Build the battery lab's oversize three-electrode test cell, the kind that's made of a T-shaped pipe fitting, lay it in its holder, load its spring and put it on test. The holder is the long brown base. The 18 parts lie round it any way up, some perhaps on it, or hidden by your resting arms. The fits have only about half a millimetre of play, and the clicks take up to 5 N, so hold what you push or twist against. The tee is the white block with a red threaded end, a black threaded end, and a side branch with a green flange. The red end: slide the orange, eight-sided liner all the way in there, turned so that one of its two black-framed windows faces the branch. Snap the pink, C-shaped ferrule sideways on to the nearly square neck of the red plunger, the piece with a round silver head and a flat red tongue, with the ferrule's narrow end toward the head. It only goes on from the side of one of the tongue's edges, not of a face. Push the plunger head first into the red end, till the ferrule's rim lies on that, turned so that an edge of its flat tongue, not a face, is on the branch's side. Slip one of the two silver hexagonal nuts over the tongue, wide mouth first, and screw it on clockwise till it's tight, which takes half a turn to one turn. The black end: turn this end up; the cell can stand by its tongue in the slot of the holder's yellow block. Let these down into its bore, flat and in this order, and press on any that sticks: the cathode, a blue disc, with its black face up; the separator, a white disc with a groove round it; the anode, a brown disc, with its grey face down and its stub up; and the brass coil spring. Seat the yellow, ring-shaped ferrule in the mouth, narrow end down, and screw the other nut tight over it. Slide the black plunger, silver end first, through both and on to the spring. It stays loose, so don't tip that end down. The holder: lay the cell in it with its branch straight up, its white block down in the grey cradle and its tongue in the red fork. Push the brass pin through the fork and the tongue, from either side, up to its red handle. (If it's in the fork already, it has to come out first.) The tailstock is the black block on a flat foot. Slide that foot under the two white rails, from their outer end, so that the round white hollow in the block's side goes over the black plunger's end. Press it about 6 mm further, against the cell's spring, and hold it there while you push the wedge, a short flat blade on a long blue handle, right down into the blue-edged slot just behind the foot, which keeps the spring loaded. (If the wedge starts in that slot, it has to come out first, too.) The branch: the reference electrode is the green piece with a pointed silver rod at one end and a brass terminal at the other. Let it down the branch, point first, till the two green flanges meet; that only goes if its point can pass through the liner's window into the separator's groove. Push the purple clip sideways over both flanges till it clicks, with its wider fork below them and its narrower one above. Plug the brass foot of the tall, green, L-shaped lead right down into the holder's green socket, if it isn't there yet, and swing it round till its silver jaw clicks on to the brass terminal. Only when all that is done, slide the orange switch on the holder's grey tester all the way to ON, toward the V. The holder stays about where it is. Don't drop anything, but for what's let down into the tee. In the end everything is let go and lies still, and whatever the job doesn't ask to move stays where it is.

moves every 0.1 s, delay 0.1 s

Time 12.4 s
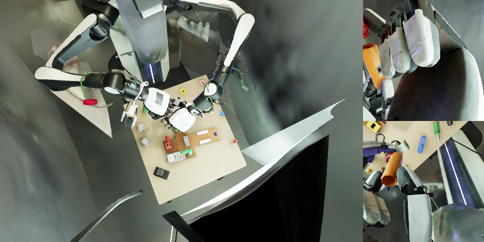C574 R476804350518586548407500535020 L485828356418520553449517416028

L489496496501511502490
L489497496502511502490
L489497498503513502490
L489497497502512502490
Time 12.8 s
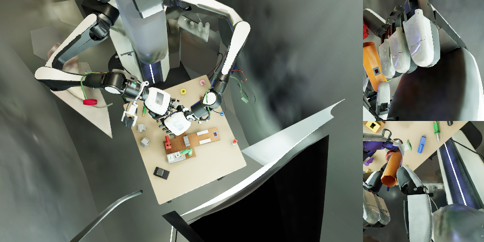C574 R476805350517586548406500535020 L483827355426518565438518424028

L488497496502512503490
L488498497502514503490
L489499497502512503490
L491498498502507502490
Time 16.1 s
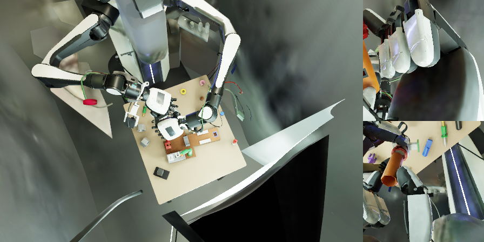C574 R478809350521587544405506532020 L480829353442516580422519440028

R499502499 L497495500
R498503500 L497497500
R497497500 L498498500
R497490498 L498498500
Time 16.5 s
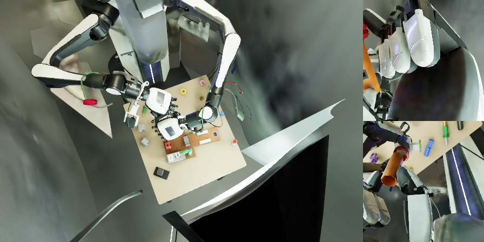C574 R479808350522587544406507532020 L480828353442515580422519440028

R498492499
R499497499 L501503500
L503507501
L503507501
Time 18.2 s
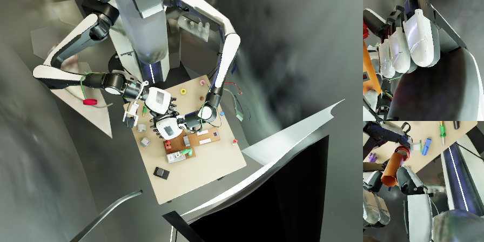C574 R478806350520587545406505532019 L478827353442513580422518440028

R496496501501501502490
R496495501501501502490
R497499500
R499503500
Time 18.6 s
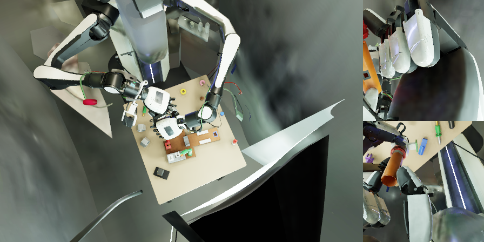C574 R476805350518587546406502533019 L478827353442513580422518441028

R499506500
R499505501
R499503501
hold
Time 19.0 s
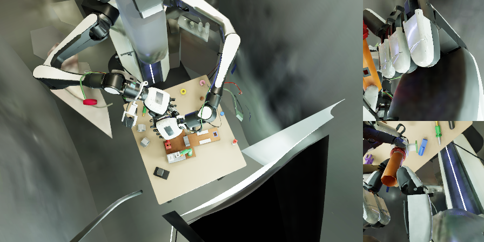C574 R476806350518587546406502533019 L478827353442513580422518441028

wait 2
R499501500
R499502499
R500505500
R501507501
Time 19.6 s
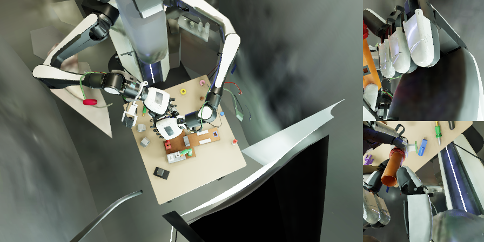C574 R476807350518587546406502533019 L478827353442513580422518440028

R500507501
R500507501
R500507501
R500508501
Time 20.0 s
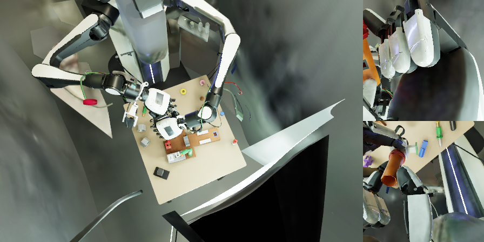C574 R476809350518587546406502533019 L478827353442513580422518440028

R500508501
R500508501
R500505501
R500502500
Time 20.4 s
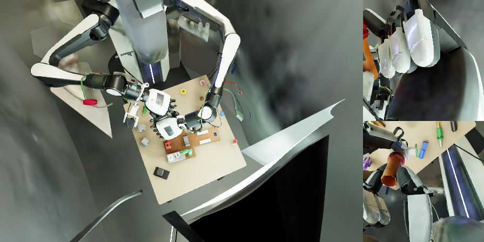C574 R476812351518587546406502533019 L478827353442513580422518440028

hold
hold
R500500500500500501515
R500500500500500501515
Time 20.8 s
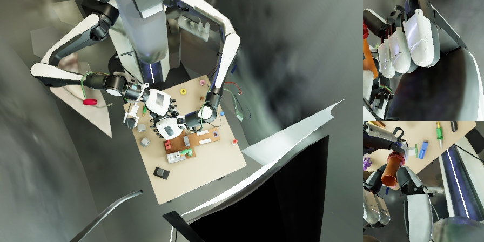C574 R476812351518587546406502533020 L478827353442513580422518440028

R500500500500500501511
R500500500500500500507
R500500500500500500506
R500500500500500500505
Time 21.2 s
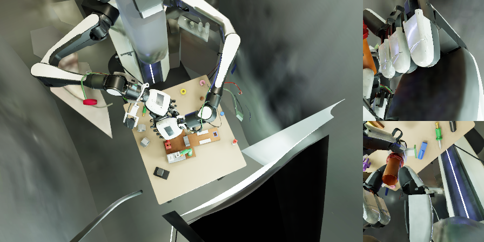C574 R476813351517587546406501533023 L478827353442513580422518440028

R500500500500500500505
hold
hold
hold
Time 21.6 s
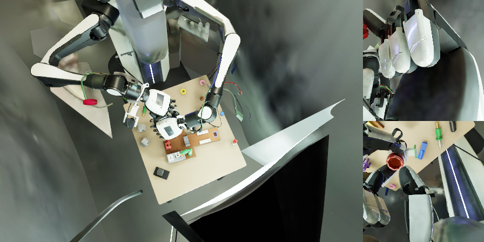C574 R476813351517587546406501533024 L478827353442513580422518441028

hold
R500485501
R499470502 L500501499501499500490
R502470503494500495520
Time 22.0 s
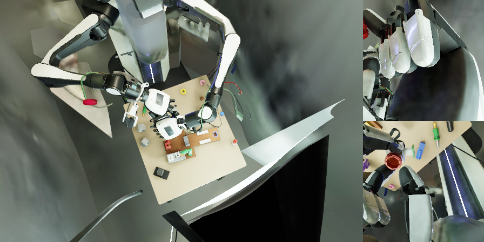C574 R475810351516587546406500534024 L478827353442513580422518440028

R504477503490501491520
R503485506487501489516
R501489506486500488510
R500490507485499488507 L504490500504499507490
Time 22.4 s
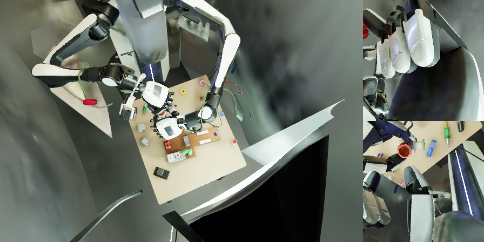C574 R477801351528590533407516533038 L478827354442513580422518440028

R500492508485499490506 L509481501508499513490
R500491508485497491505 L513479500509499515490
R501491508485495491505 L515480499509499515490
R501490507485495492500 L514480500510499515490
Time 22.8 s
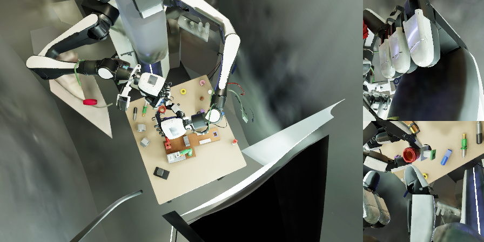C574 R479796354540590514410537524040 L481819354440494580420510441028

R501491507485494494500 L513480500510499515490
R501490508485493495500 L512480500509499515490
R501490508485492495500 L511480500509499515490
R501490507485491495500 L511480501510499515490
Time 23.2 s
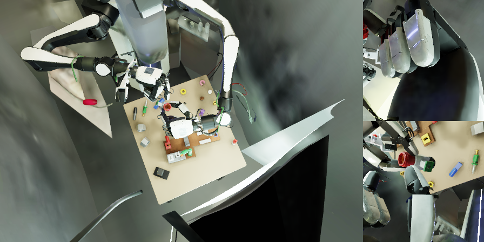C574 R480791356548588498413548506040 L486810354442470576420500439028

R502491506486490496500 L511480501510499515490
R501491505486490497500 L511480501509499515490
R501491504486489498500 L511480502509499515490
R501491502486489498500 L511480502509500515490
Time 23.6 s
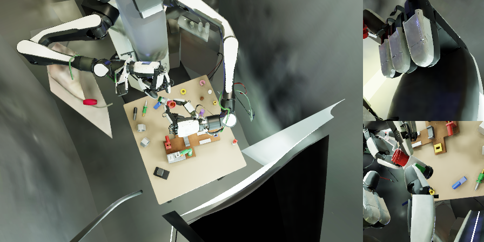C574 R481787360554583488416552482040 L490801353450448569423491437028

R501490502486489498500 L512480502509500515490
R502491502486488498500 L512478502509499516490
R502491502486488498500 L512477502509499516490
R502492502487488499500 L512478503509499515490
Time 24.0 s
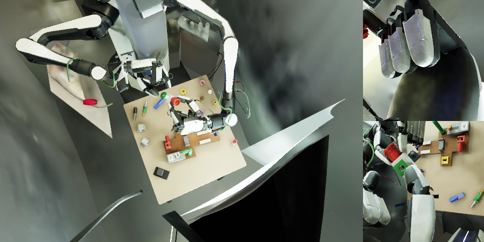C574 R482783361559578481423548459040 L495791353463429560427482434028

R502491502487488499500 L511478503509499515490
R503490503487488499500 L511480503509500514490
R503491502489490499500 L509484503508500512490
R503492501491492498500 L507487502506500509490
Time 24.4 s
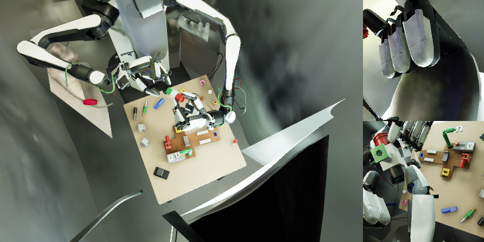C574 R482781362563574477431539439040 L499782354479416550432475431028

R502495500495495499500 L504493502504500505490
R502495501493493500500 L501498501
R503492503488490499500
R502493502492493499500
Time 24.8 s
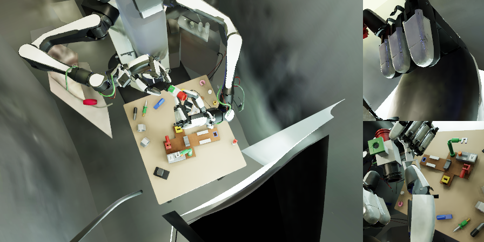C574 R483779363565571475438532429040 L500780354485413547434474430028

R504497499496496499500
R506500497497498499500
R508502497498498500500
R508502498498497501500
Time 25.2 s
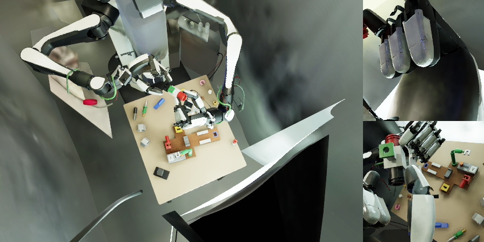C574 R484777363568568473442528423040 L500780354484413546434475429028

R508502498498497501500
R505501499
R502500500
hold
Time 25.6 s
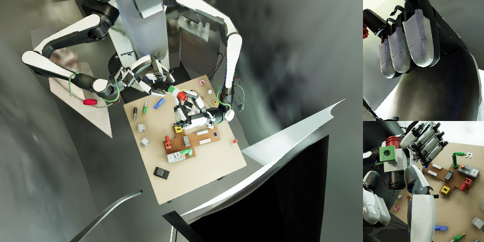C574 R487778362568569474444526421040 L500780354484413546434475429028

hold
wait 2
R505502496
R510504493
R510504492
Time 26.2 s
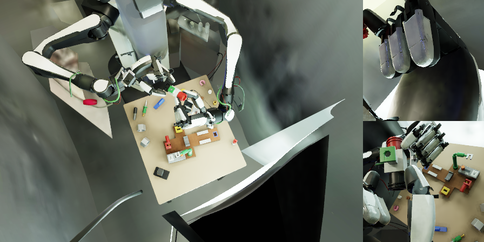C574 R488778361568568474444526421040 L500780354484413546434475429028

R509504494
R508503496
R508503496
R508503496
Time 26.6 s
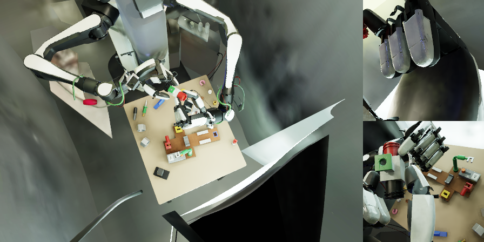C574 R491779359568568474444525421040 L500780354484413546434475429028

R505502498
R504501498
R505501497
R504501498501500500476
